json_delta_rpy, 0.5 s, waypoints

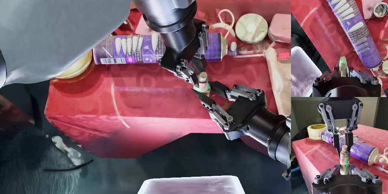R 589 -18 16, 62 67 -40, 74 -68 0, 22. L 589 -15 51, -13 -24 -96, 88 -48 0, 19. Camera 299 2 704, 37 10 -93, 4 -99 -10

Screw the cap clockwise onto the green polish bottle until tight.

{"right": {"position": {"x": 0.9, "y": -1.6, "z": -0.6}, "rotation": {"roll": -0.1, "pitch": 0.0, "yaw": -0.1}, "grip": 0.00}, "left": {"position": {"x": -0.3, "y": -2.3, "z": 3.0}, "rotation": {"roll": 0.0, "pitch": -0.2, "yaw": -17.2}, "grip": 0.00}}
